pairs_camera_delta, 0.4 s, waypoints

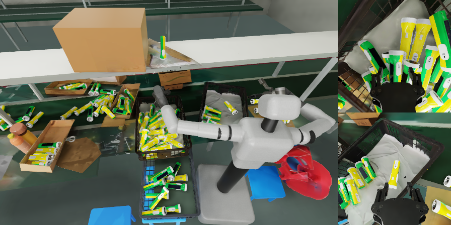R 699 -139 1447, -51 4 86, 83 -24 50, 50. L -84 -34 1456, -1 44 90, 78 57 -27, 69. Camera 1195, 1 -67 -74

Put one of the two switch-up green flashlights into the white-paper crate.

R: position x=+0 y=+0 z=+0 rotation rx=+0.0 ry=-0.1 rz=+0.0 grip=+1 | L: position x=+13 y=+12 z=+50 rotation rx=+1.3 ry=-1.1 rz=+1.3 grip=+1
